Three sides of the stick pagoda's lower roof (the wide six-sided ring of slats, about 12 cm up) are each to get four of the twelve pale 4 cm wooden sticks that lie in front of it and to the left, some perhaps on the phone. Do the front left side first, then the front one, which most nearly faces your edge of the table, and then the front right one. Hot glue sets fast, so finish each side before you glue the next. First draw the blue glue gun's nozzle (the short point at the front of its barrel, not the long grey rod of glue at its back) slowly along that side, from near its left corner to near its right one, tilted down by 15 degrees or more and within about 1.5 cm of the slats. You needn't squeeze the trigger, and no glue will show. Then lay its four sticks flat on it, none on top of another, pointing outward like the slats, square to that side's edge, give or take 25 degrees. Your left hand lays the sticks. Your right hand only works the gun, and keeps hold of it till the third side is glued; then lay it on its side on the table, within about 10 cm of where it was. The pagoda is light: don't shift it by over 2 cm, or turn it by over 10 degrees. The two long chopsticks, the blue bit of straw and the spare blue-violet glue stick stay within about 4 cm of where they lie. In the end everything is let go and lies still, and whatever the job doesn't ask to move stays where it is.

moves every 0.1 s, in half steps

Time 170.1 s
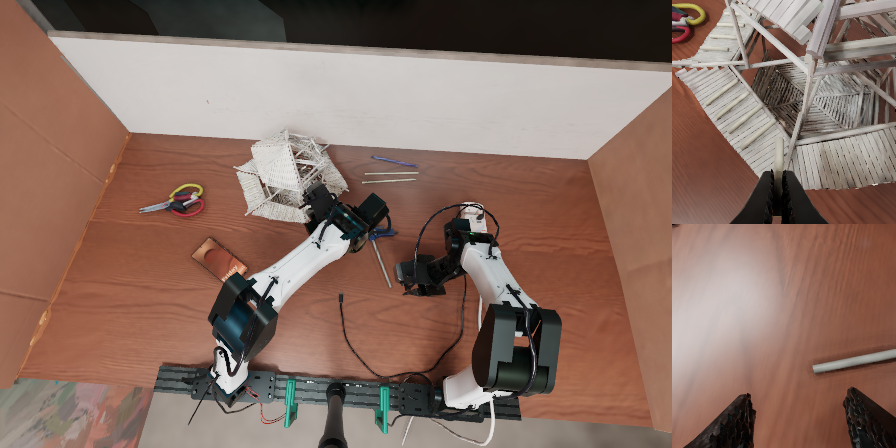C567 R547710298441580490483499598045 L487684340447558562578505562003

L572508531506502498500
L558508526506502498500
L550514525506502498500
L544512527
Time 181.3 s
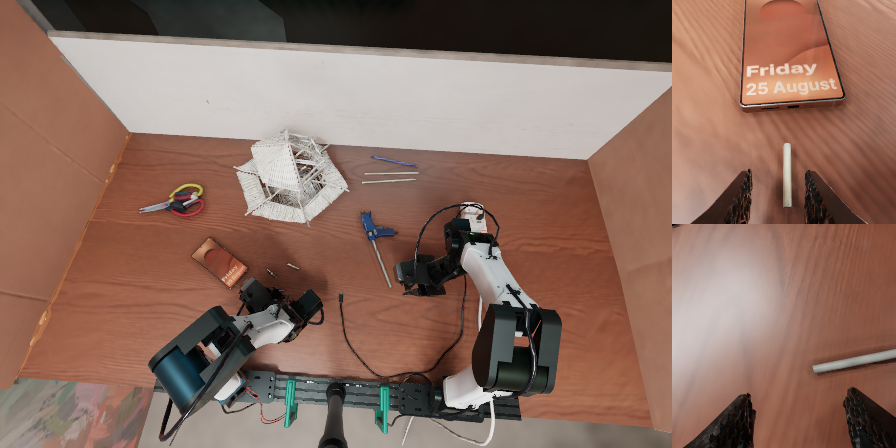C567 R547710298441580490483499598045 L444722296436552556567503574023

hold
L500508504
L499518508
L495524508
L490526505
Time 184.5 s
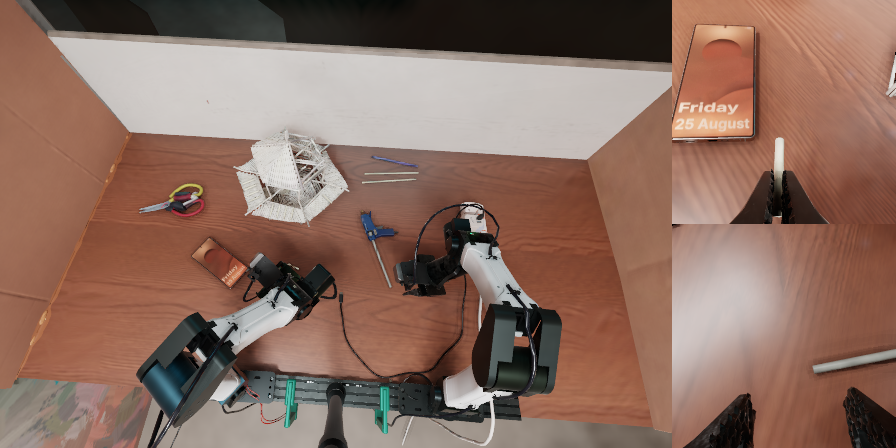C567 R547710298441580490483499598045 L455707310440552561567491574003

L571434567500504500500
L571434565500506500500
L573432565
L573434563498506500500
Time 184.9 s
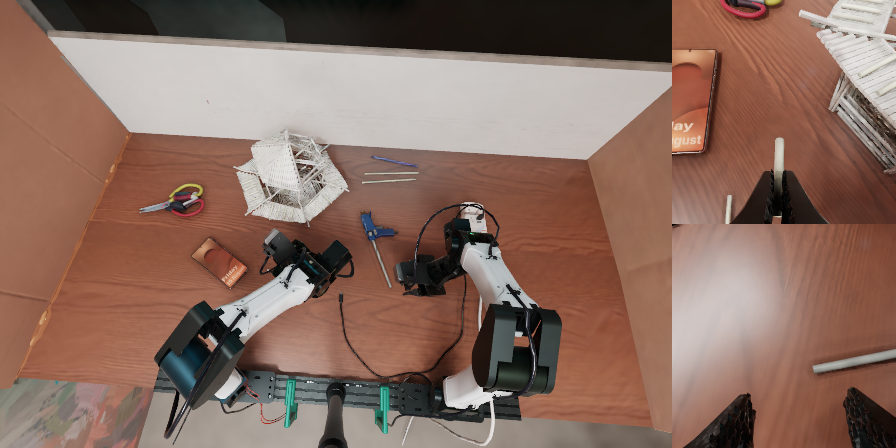C567 R547710298441580490483499598045 L465695321440552561568492573003

L574436561498506500500
L574442559498508500500
L576448557500508498500
L576460553498508498500
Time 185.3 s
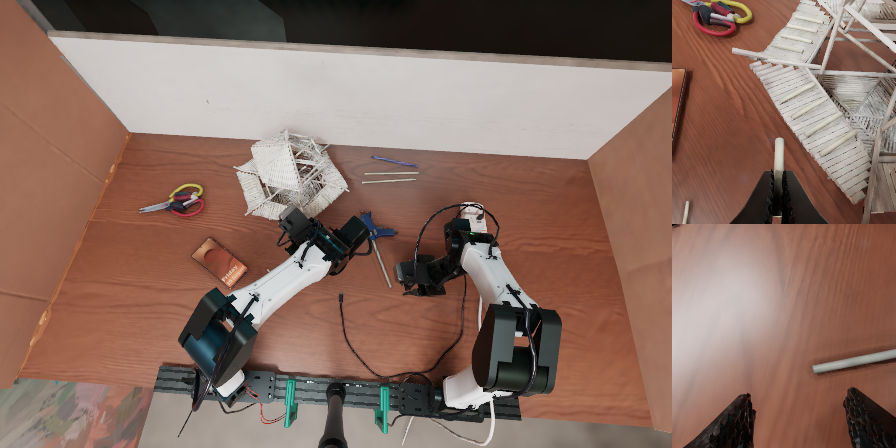C567 R547710298441580490483499598045 L475685330441552562569493572003

L578470553496508500500
L578488553494508500500
L578500553494508498500
L578512549492508499500
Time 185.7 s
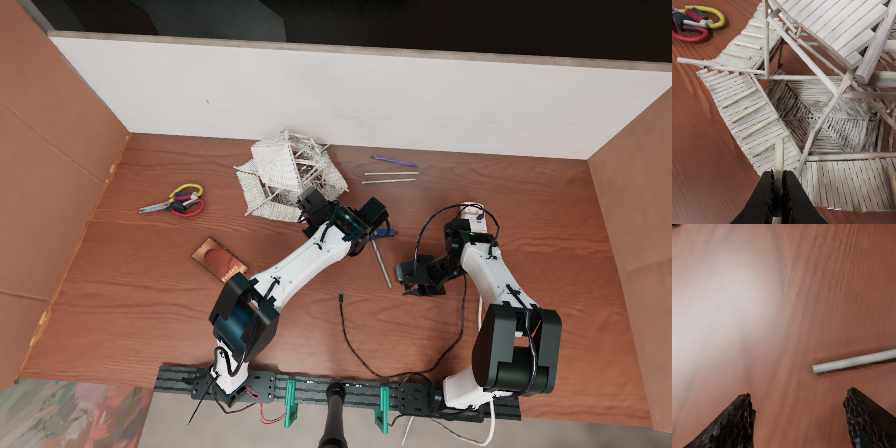C567 R547710298441580490483499598045 L485682340442553562571495571003

L579520547490508499500
L573528541490508499500
L565534536492506497500
L552532528492506497500
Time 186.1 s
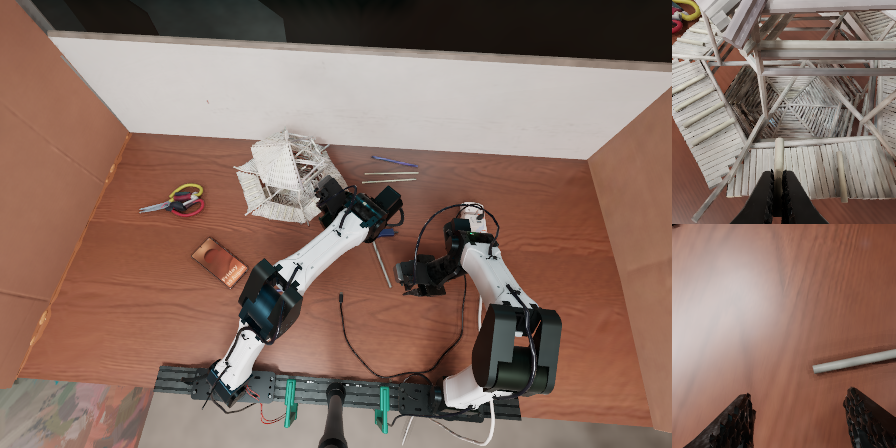C567 R547710298441580490483499598045 L493686347442554561572498569003

L539522517494504496500
L527522512494504498500
L519524513
L515528515494500498500
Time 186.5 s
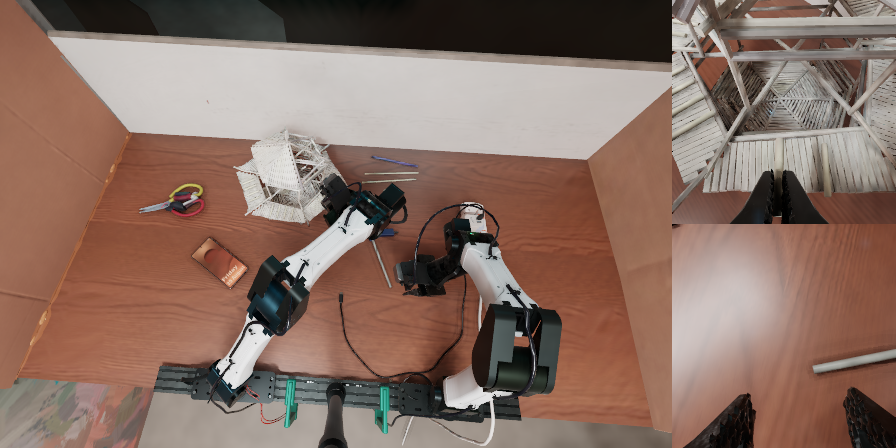C567 R547710298441580490483499598045 L496688349443555560573500569003

L513528515
L513528515
L507526514
L505524516496498498500
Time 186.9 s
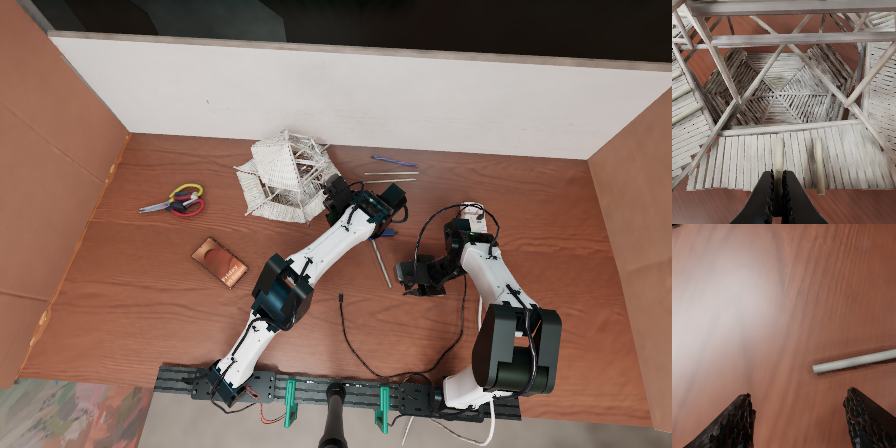C567 R547710298441580490483499598045 L496691350443556560573501569003

L505524516
L507522514
L507516508
L508510505
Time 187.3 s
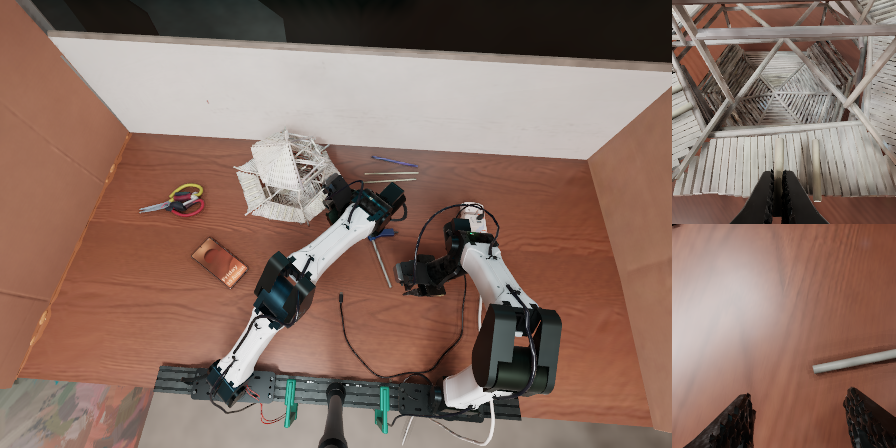C567 R547710298441580490483499598045 L496693352442556559572501569003

L508508505
L508510505
L504510504
L502508500
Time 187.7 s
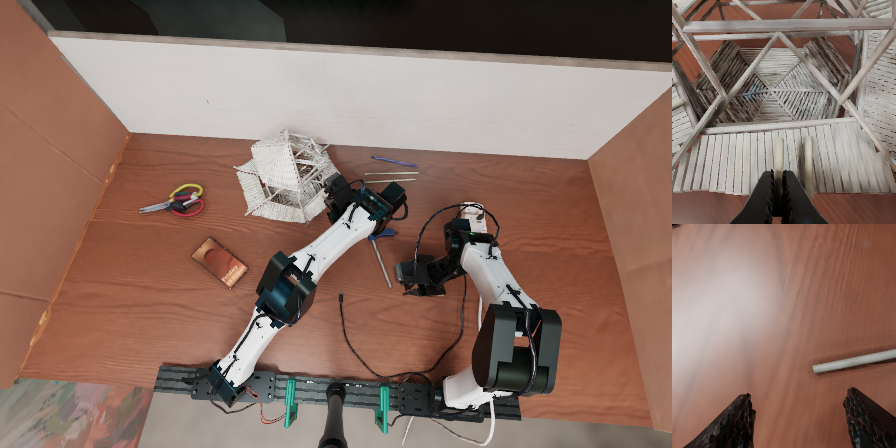C567 R547710298441580490483499598045 L497694352443557559572501569003

hold
hold
hold
hold
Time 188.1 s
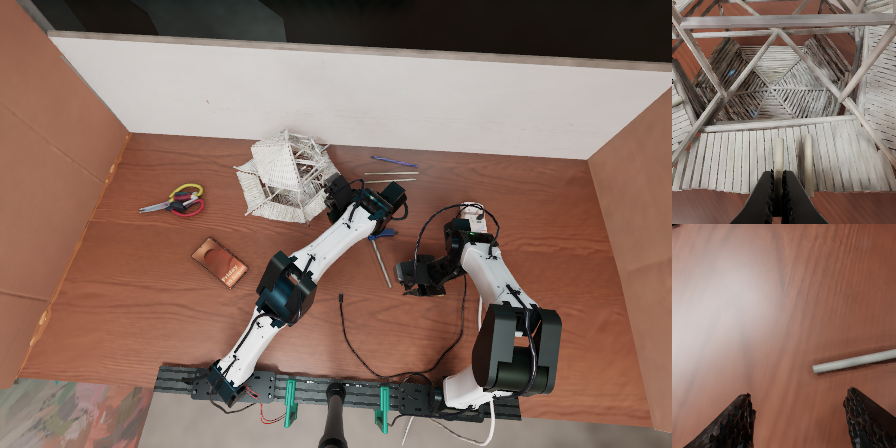C567 R547710298441580490483499598045 L497694352443557559572501569003

hold
L494504504
L489508509500496500500
L485510511
L487512513
L494512506
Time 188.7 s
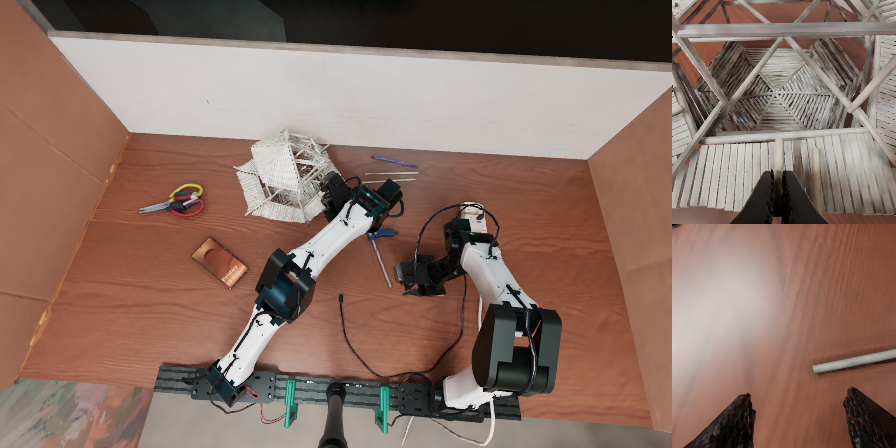C567 R547710298441580490483499598045 L495695354441558557571502571003

L500514502
L500516498498500502500
L500520496
L500522496
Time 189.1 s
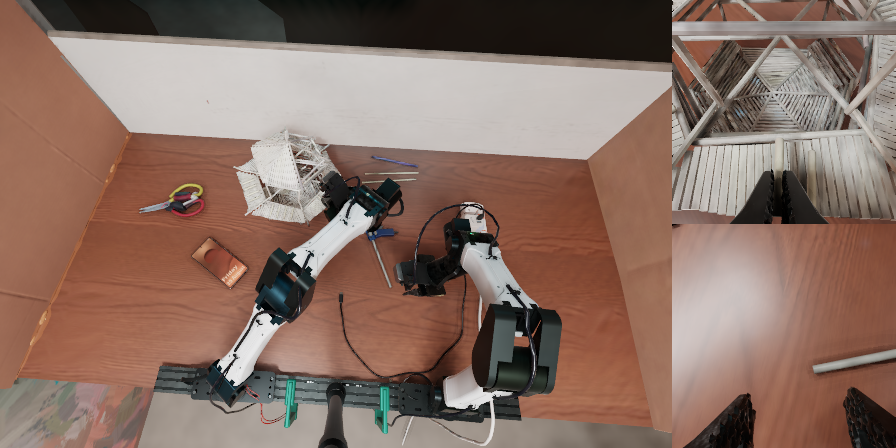C567 R547710298441580490483499598045 L495696354442557557571501571003

L500518496496500502500
L500514496496500502514
L500512496498500502510
L500508498
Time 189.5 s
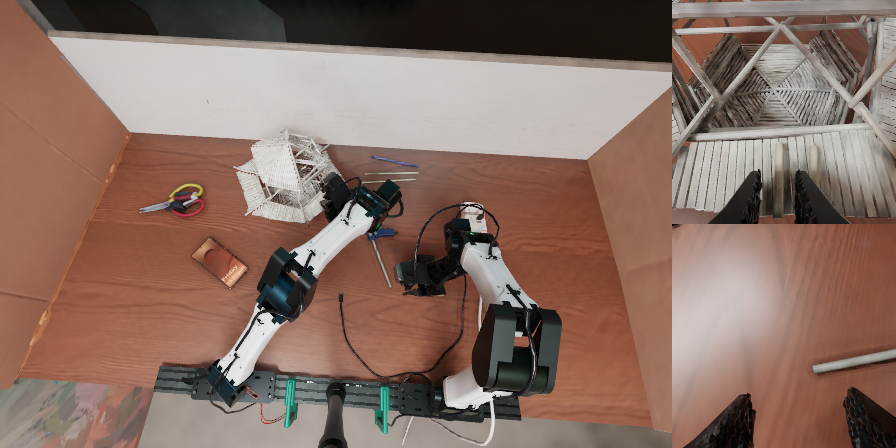C567 R547710298441580490483499598045 L495697354441558557570502571014

L500504498
L500504496
L500502498
L500504498
hold
L500492498502500500500
L500482496504500498500
L500468496506500496500
L498456496508500493500
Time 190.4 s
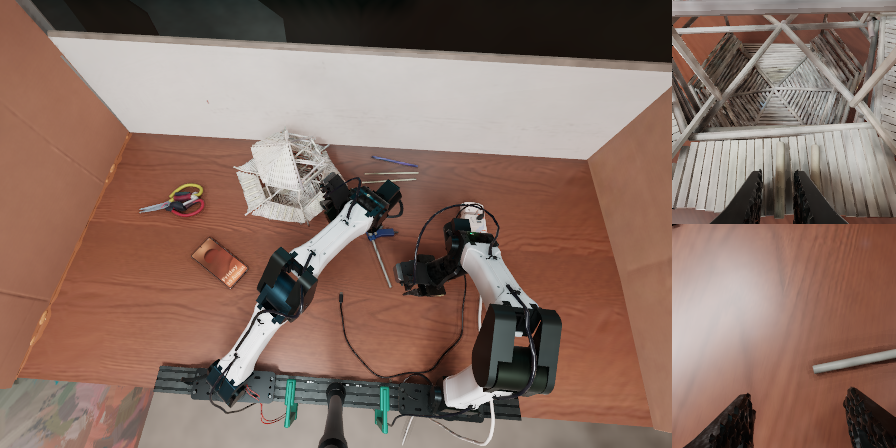C567 R547710298441580490483499598045 L495697354441558556570503571014

L498446498509500491500
L498438496511500489500
L511436479511500489500
L521438462509500489500
L522446438505502488500
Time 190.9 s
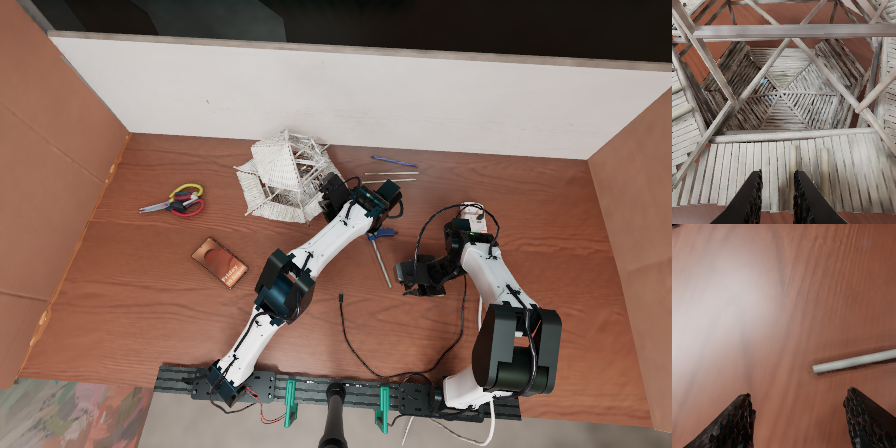C567 R547710298441580490483499598045 L495694351441558556570502571013

L529448420507504483500
L520448435507504483500
L506454435505502484500
L493468428501502486500
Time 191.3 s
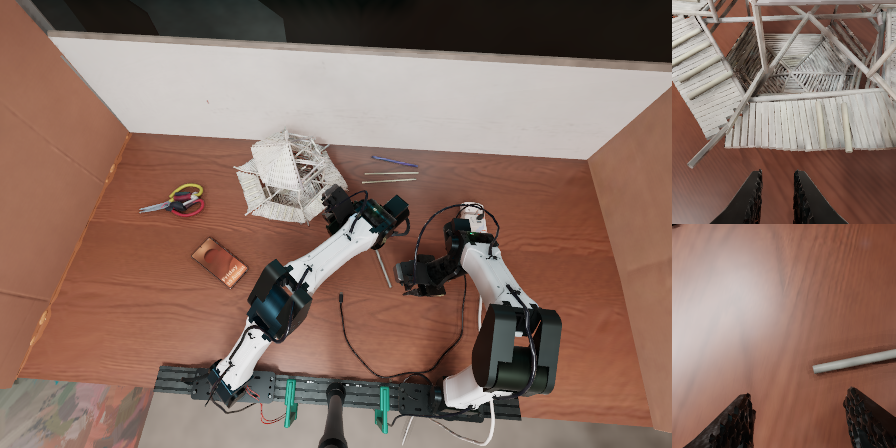C567 R547710298441580490483499598045 L496691340444560557572502569013

L484480417499500484500
L482484413499500484500
L490482441503500484500
L480490449503496484500
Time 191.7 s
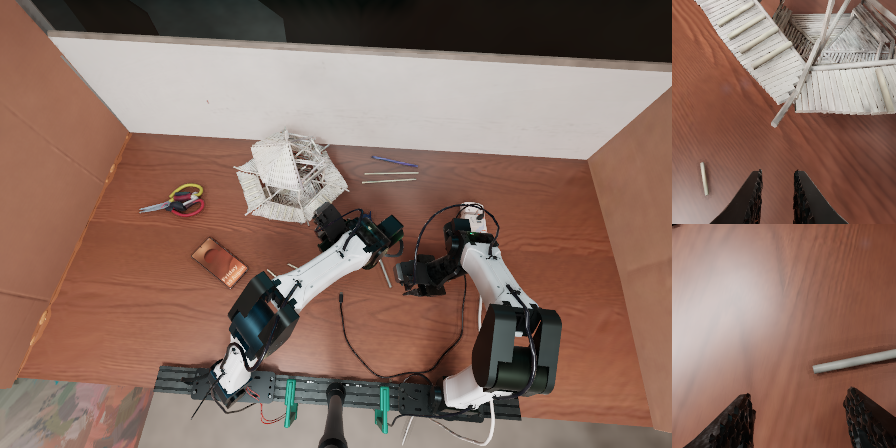C567 R547710298441580490483499598045 L492692329445563555572502569013

L466502446501496486500
L471500456501496488500
L469502460503496490500
L461512461503494490500
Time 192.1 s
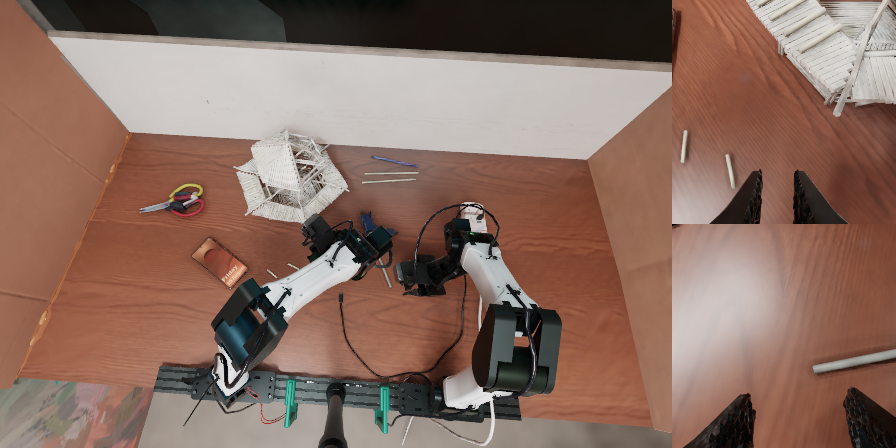C567 R547710298441580490483499598045 L486696322445565553570503571013

L463512464501494492500
L460516469504492494500
L454524473508492495500
L456522475506492498500
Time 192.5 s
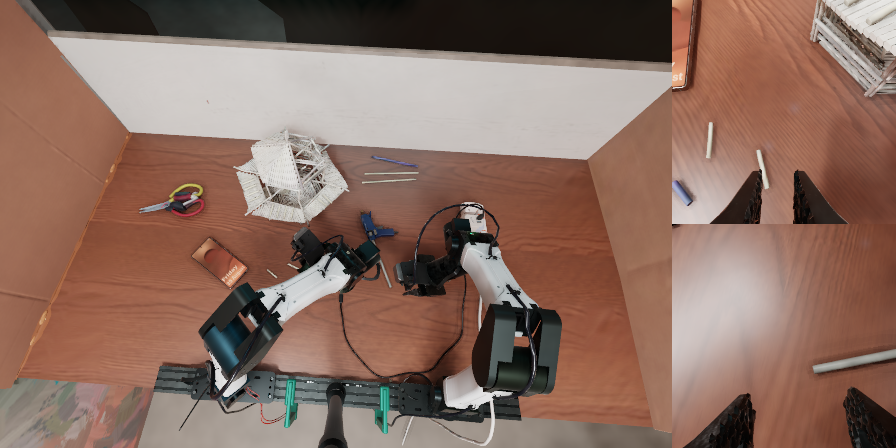C567 R547710298441580490483499598045 L480702317443565551569504572013

L450522477508492499500
L446524480512490501500
L451518481510492501500
L451520483512492503500
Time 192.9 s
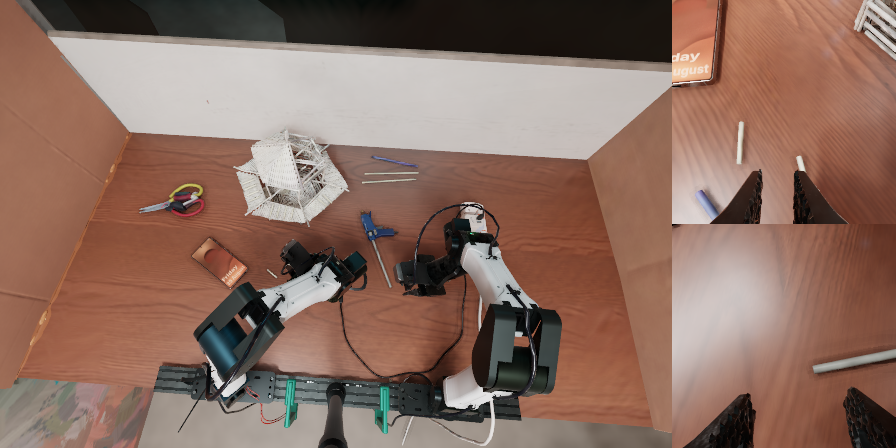C567 R547710298441580490483499598045 L471711312439563548566506575013

L455520487514494501500
L455518485512494503500
L467504490510494501500
L476502498510496499500
